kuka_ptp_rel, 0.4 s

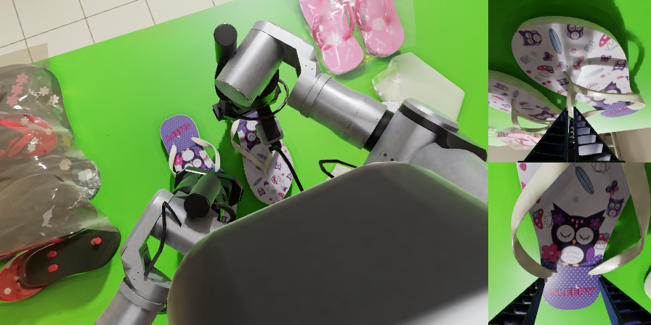R joints -45 -17 32 -65 -30 82 122, 416 -123 21, 0 0 -100, -4 100 0, 71. L joints -17 17 -47 -108 8 73 -110, 312 -12 54, 34 -25 -91, 59 81 -1, 9. Camera 135 5 939, 19 -8 -98, -41 -91 0

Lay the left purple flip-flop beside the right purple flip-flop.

R: PTP_REL {A1 -1.07, A2 -1.60, A3 3.38, A4 0.10, A5 -3.04, A6 -1.30, A7 1.81}
R: GRIP(100.3)
L: PTP_REL {A1 -1.56, A2 1.56, A3 -1.88, A4 0.08, A5 0.63, A6 -0.47, A7 -2.58}
L: GRIP(35.8)
